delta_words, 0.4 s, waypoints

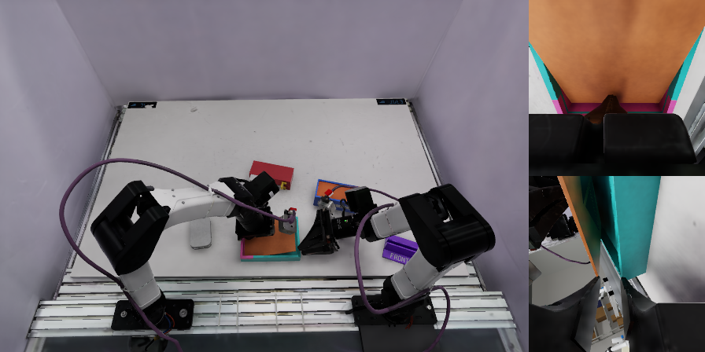R 90 831 331, -92 38 -3, 39 92 -9, 24. L -57 853 373, 25 97 1, 1 1 -100, 0. Camera 881, -2 83 56, 100 2 0

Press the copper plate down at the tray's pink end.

R left 1 up 16 away 12 tipaway 5 ccw 1 tipleft 3 open 1 L left 1 down 3 near 2 tipaway 0
